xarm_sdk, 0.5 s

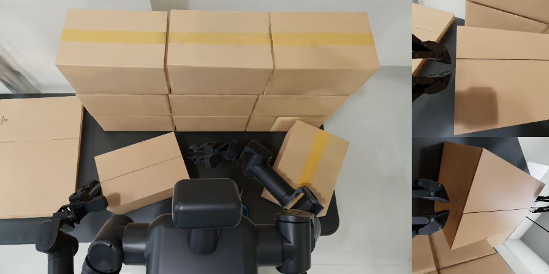R 384 66 164, 10 81 -58, 80 28 53, 17. L 242 448 168, 62 -11 -78, -77 -28 -57, 18. Camera -10 5 1444, 35 -2 -94, 0 -100 2
right.set_servo_cartesian([383.8, 65.6, 164.3, 137.8, -38.0, 138.8])
right.set_gripper_position(156)
left.set_servo_cartesian([241.5, 447.9, 168.3, -143.6, -14.9, -81.0])
left.set_gripper_position(157)

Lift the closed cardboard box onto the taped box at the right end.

right.set_servo_cartesian([381.8, 72.7, 159.1, 137.7, -38.0, 139.0])
right.set_gripper_position(165)
left.set_servo_cartesian([244.0, 440.7, 163.1, -143.6, -15.1, -81.0])
left.set_gripper_position(163)
